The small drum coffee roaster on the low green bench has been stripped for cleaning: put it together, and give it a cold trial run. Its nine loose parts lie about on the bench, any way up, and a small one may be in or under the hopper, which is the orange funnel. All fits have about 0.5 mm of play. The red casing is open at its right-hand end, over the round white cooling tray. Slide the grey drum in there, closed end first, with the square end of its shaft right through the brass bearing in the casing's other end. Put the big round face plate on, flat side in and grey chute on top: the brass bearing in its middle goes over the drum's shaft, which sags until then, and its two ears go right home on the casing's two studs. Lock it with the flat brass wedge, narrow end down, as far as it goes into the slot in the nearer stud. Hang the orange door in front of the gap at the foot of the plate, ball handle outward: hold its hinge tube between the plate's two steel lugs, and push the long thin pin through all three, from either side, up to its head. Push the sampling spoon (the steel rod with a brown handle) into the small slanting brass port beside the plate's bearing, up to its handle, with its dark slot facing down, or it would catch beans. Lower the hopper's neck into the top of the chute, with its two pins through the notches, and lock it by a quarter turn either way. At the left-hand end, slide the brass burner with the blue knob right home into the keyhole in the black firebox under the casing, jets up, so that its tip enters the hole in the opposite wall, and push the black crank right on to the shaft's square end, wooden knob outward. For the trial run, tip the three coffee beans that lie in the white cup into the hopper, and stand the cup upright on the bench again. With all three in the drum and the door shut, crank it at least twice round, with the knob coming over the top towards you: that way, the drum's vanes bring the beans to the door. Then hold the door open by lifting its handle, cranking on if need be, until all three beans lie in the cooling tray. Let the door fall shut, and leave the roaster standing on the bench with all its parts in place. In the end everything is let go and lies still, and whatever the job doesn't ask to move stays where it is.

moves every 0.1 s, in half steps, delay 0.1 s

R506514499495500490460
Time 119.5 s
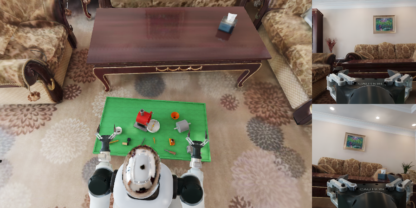C559 R575765364512472595598491485102e553776203 L420776378497487599600503503101e427777213

R514528501492500483460
R524546500487500473460e572472493
R528554499485498467462e586466493
R528560499480496464474
R532560499482500464485
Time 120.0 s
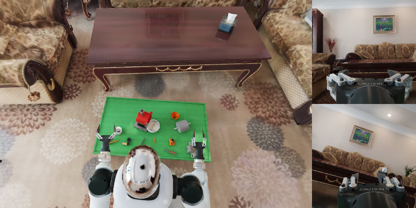C559 R579774364506479598595470488046e564772202 L420776378497487599600503503101e427777213

R534560499482500464500
R534560499482500466500e532488503
R534560499482500464500
R534560499482500464500
R536558498482500464500
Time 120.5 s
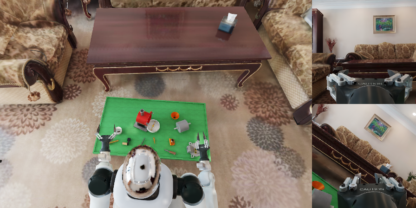C559 R586788364500493600580439496037e571769203 L420776378497487599600503503101e427777213

R536558498482500464500
R534552501484498465500
R534548503486498465500
R537538506488496463500
R537530506490494463500
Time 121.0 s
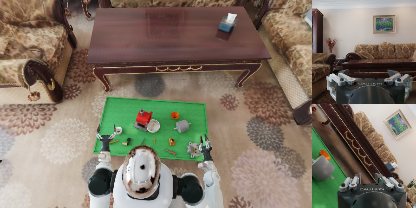C559 R594801364498508600556417507037e577768205 L420776378497487599600503503101e427777213

R539520510494492460500
R537516510496492462500
R537510512496490462500
R535506513498488462500
R538504514498488462500
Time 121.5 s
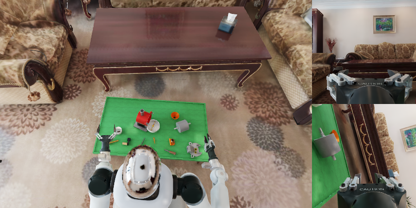C559 R602806367493514599523404515037e586766209 L420776378497487599600503503101e427777213

R537508512498490462500
R538506514498490462500
R536506515496488464500
R536504515498488464500
R534504515498488462500
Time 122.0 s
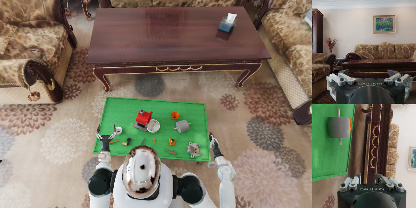C559 R610808370488519597488402518037e595763214 L420776378497487599600503503101e427777213

R530504515498488464500
R526500518500486464500
R518500520503482466500
R512500523503480466500
R505502526503480468500
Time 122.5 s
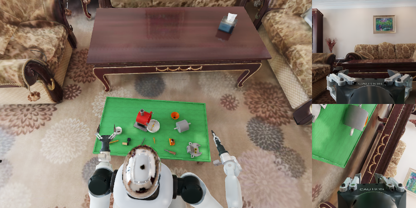C559 R615808374481524595455412513037e604759221 L420776378497487599600503503101e427777213

R499500526503478470500
R494500525503478472500
R498498520502482476500
R498500516502486482500
R499500510501492490500
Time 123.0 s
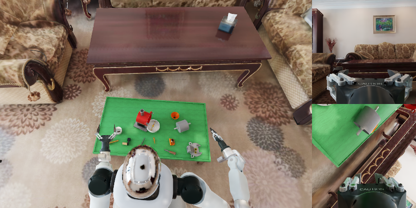C559 R614808380471527592433425501037e613755230 L420776378497487599600503503101e427777213

R499502508501492490500
R497500510501488486500
R497498514502488484500
R497498514503488486500
R499500508501494492500
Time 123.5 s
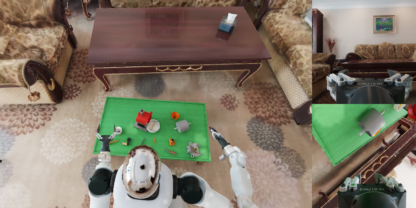C559 R613808383465530589425434493037e617752234 L420776378497487599600503503101e427777213

R502500504
hold
hold
hold
R497500510501490488500
R492498521502480476500
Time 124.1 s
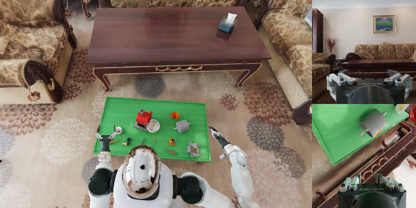C559 R612808383464531588423437491037e618750237 L420776378497487599600503503101e427777213

R493492529505474469500
R493498527505474469500
R492504523503474472500
R488504523501474472500
R484508522501472474500
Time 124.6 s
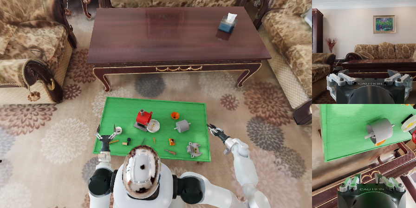C559 R609808389454539580414458470037e625743248 L420776378497487599600503503101e427777213

R482508520503470474500
R482512518502470476500
R480510518502470478500
R478510518502470478500
R478512518502470478500
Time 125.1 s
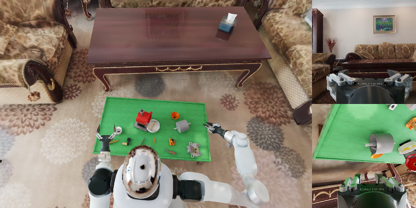C559 R603812393443550565419479446037e627744261 L420776378497487599600503503101e427777213

R476510519502470478500
R476512519502470480500
R476510519502468480500
R476512520502468478500
R476510520502470478500
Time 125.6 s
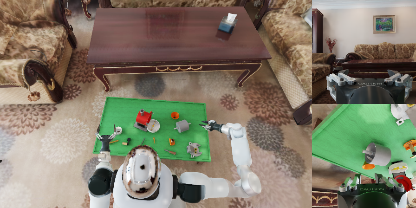C559 R597817396438562548435494424037e625752273 L420776378497487599600503503101e427777213

R476510519502470480500
R478512516502468480500
R480514516500468480500e496486563
R481516516498468478500e496478565
R487518513498468476500
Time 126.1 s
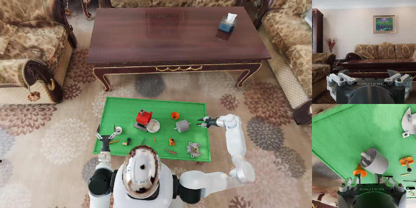C559 R591821399440574530460505409037e622753288 L420776378497487599600503503101e427777213

R485516514498468480500
R487518511498468480500
R487518513498468480500e490460565
R489520511496468478500
R493520511496468476500
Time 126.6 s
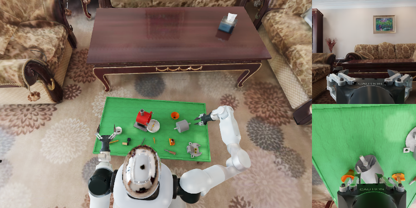C559 R587826401449585512490508401037e619748303 L420776378497487599600503503101e427777213

R491520511496468476500
R493518511496468478500
R495516511498472480500
R499512508499482486500
R501510506499484488500
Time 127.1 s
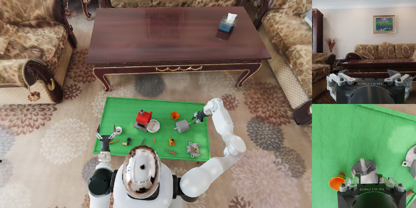C559 R584831404464593498518505402037e614739318 L420776378497487599600503503101e427777213

R498510504497484488500
R497510506497482486500
R498506504499488492500
R500504504499490494500
R502506504499490492500e486470523
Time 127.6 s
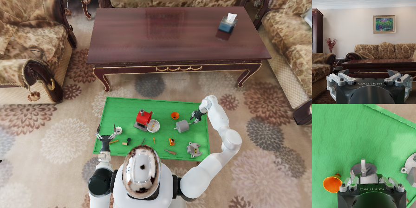C559 R582833405472596492531501405037e610734325 L420776378497487599600503503101e427777213

R499502506499492494500e488474519
R504498502
R506500499
R504500500
R504500500
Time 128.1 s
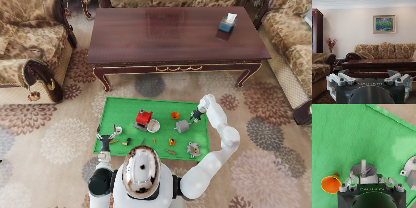C559 R582834405475596491535500406037e608731328 L420776378497487599600503503101e427777213

R504500500
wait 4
R501522508
R501544514
R499538508
R501534506e480492522
R499534510e476488524
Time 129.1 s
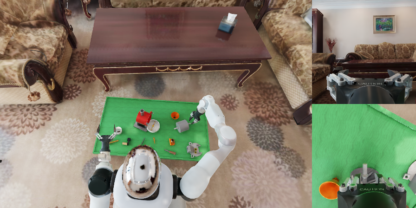C559 R582840407475596491535500406037e605734331 L420776378497487599600503503101e427777213

R505534506
R502528504
R496524502
R494522499e485486516
R494514501e485476516
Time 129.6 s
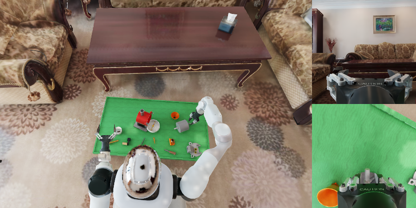C559 R582847408475596491535500406037e601734335 L420776378497487599600503503101e427777213

R504510500
R498510500
R494514499
R492518497e489492511
R494512499e491490509
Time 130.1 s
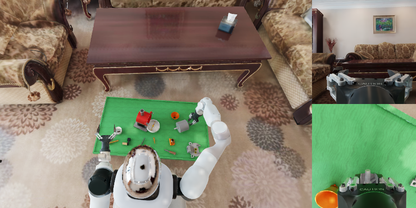C559 R581850408475596491535500406037e599732337 L420776378497487599600503503101e427777213

hold
hold
hold
hold
R498500502502500498481
R496500502502500498481
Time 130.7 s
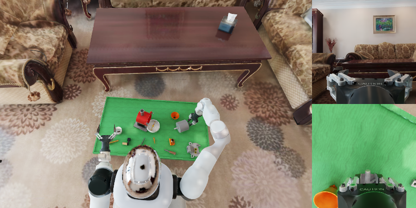C559 R581851408476597491535500406035e597731338 L420776378497487599600503503101e427777213

R496500500500500500468
R502502500500502500478
R500502500500502500486
R498502500500500500486
R498502500500500500486
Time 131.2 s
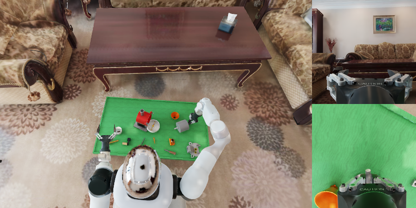C559 R581851408476597491534500406014e597731338 L420776378497487599600503503101e425777213

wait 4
L478494516496504498500
L453488531494508497500
L451478549492510497500e380506544
L458484559488510497500e375506555
Re493488507 L466482564486512497500
Re493486509 L488486565485510495500
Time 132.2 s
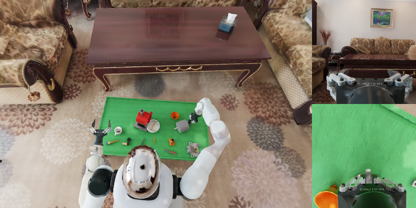C559 R581851408476597491534500406014e597731338 L411774389504496600600498496101e406779222

L513490569486508497500
L527492570483508496500
L521494546490508497500
L532500537490506499500
L548520537484506498500
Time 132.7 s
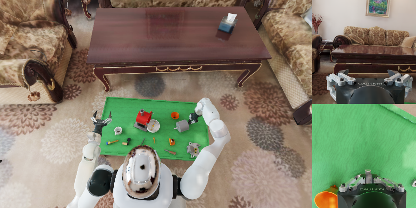C559 R581851408476597491534500406014e596729339 L414772403511509599599494489101e394786241

L562512542484508498500
L543508528490506499500
L544510522490506499500e463494550
L557526522484504498500e456490561
Re494490505 L569524525484506500500
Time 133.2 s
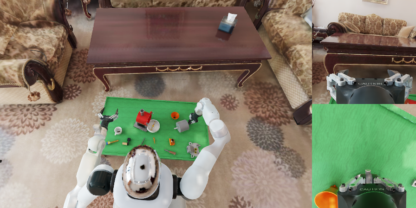C559 R581851408476597491534500406014e596729339 L426777411516522596599490486101e389789255

Re494490505 L550516517490506501500
L549518509490506501500e475492549
L559530504484504502500e474490557
L571532505482506502500
L551518505488506499500
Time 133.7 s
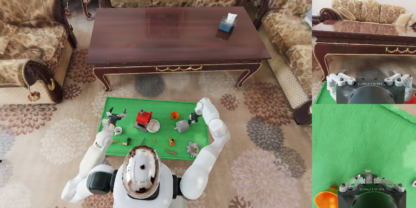C559 R581851408476597491534500406014e596728340 L440783414519534592598489483101e383789270

R498486498 L548520497490504501500e488494541
R498472498 L553530489486504503500e486490546
R500458500 L569534483484506504500
R502466504 L549520489490504501500
R492468501500504500490 L551520485490506501500e488488541
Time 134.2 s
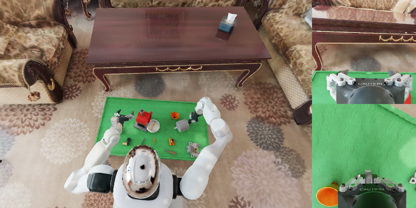C559 R581846408476597491534500406014e597725339 L453790412522545587598488481101e384790282

R483466496500506500490 L554528480486504503500e485484554
R478458496502508500490 L562532478486506505500
R483468496 L547522485490506503500
R467478489500510502490 L544526480488504503500e502494540
R450486485500518502490 L550530475486504505500e505492550
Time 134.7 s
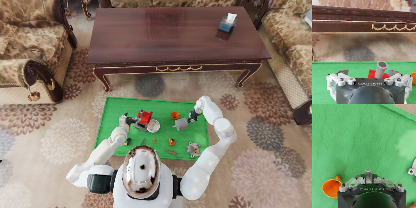C559 R577840407477597493528500404014e601719336 L466797407524555580597488479101e384790292

R438484480500520502490 L561532468486506505500
R452486485500512502490 L542522480490504503500
R452484487500512502490 L541524472490504503500e506494538
R446484487500520502490 L543528464489504507500e508492543
R432480483500522502490 L552532455485508508500
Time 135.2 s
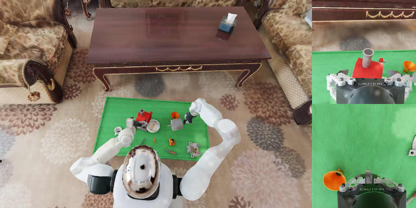C559 R566838403476597497512500401014e603715333 L477804400524564573597490477101e387789302

R450484487500514502490 L539520470490506505500
R450484487500512502490 L533520467490504505500e509494533
R446484487500520502490 L535526452489504507500e508488541
R432480481500520502490 L541526446489506509500
R450484487502512502490 L532518461490506505500
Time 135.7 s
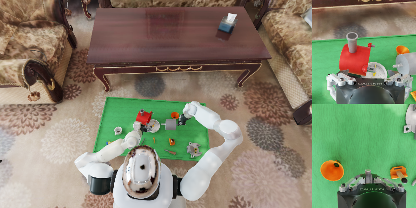C559 R553836399476597501494500400014e605712332 L487811389523573565596493474101e391788312

R450484487502514502490 L530516459490506505500e512490535
R446484485500520502490 L529520449489504509500e472406621
R432482481500520502490 L536524440489506509500
R450486487500514502490 L511512471497506510500
R450488483500512502490 L516518462493506511500
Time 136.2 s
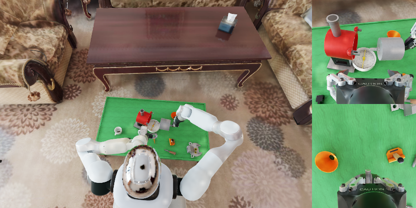C559 R541834396477597506478500402014e605712331 L495816377522580556595495471101e392773333

R446486485500518502490 L525524447489504509500e541386610
R434484479500520504490 L531518451493508511500
R450488487500512502490e483480514 L522518462493506509500
R459490492500506502490e474466521 L519516466493504507500e549450547
R472488503502506500490 L519516466493504507500e550454541
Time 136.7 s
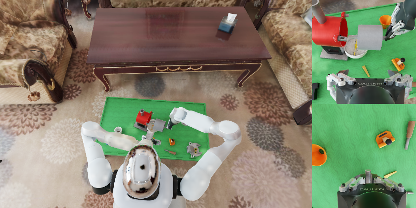C559 R529832392477597509464500407014e604713333 L501821365518586548594499467101e402754352

R474492501500506500490 L523516466495506507500
R474494499500504500490e478478516 L517514472494504505500
R474492501500504502490e474468517 L512512475494502505500e536470522
R488492503 L507508485e531456525
R491494507 L507502493
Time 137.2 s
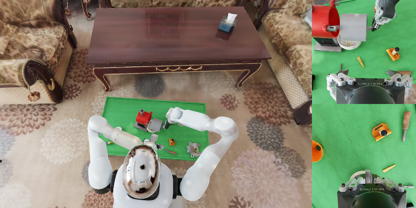C559 R523831391478597510460500408014e598708337 L506825357516589543593501465101e412747359

R487496507e473470515 L505506489498502502500
R485494510e466462518 L507506487e528464517
R493492513 L505508487496500502500e534452521
R491494513 L507504493498502502500
R487496511e469472513 L507506491498502502500
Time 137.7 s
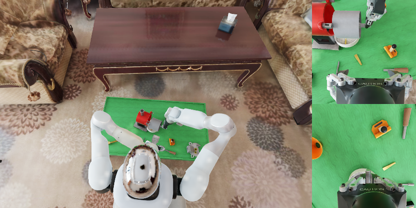C559 R521831392478597510460500408014e593703340 L507826354515590541593501464101e418739363

R489496509e465464514 L505504491e527462513
R501492510 L500502496e523460512
R503494508 L499498506
R498494504
R498494504
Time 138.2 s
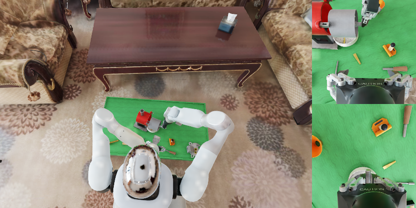C559 R519831393478597510460500408014e589699341 L508826353515590541593502463101e422734365

R498494504
R498496502
hold
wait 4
R492498517
R485496532502502498490
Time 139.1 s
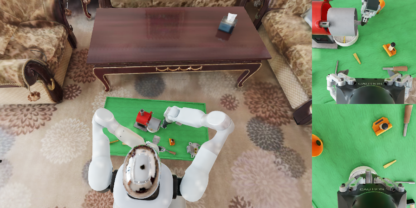C559 R519830394477597510460500409014e588699342 L508827353515590540593502463101e422734365

R471496535
R466498525e448484523
R475502515e454476519
R487500515
R487502511
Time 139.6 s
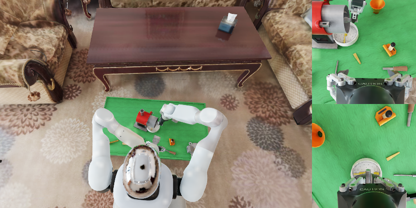C559 R513830399478597511459501409014e580696346 L508827353515590540593502463101e422734365

R481500510
R481500508e473492509
R487500507e475488507
R493500509
R493502509
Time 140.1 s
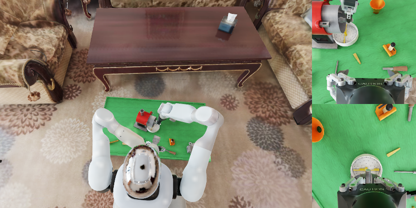C559 R509830401478597511459501409014e575695348 L508827353515590540593502463101e422734365

R487502507
R486502505
R492500505
hold
hold
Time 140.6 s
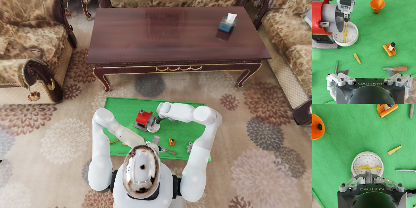C559 R507830402478597511459501409014e573696349 L508827353515590540593502463101e422734365

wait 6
R496500500
R494498503
R496498502
hold
R498500500
R494500501
R492500503
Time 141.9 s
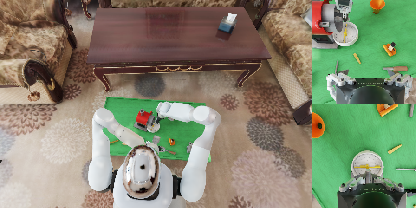C559 R506830402478597511459501409014e572696349 L508827353515590540593502463101e422734365

R492500505
R494500505
R494500503
hold
Re492494501
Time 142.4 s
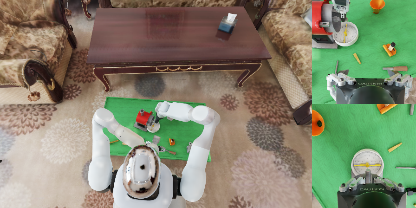C559 R505830403478597511459501409014e571696349 L508827353515590540593502463101e422734365

Re492492501
hold
hold
hold
R492500503
R486500505
